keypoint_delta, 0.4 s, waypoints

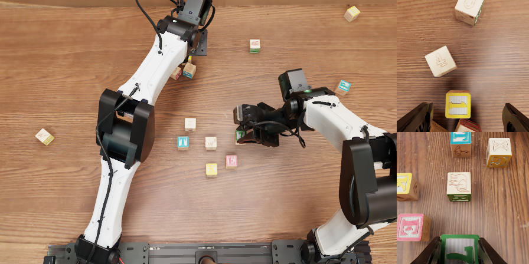R 117 824 282, -69 73 -4, -2 4 100, 29. L -21 805 549, 1 86 51, 100 0 -1, 53. Camera 895, 1 94 33, 100 -1 0

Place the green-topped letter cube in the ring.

R499493498497498515497495492 L496512500502505492493504492
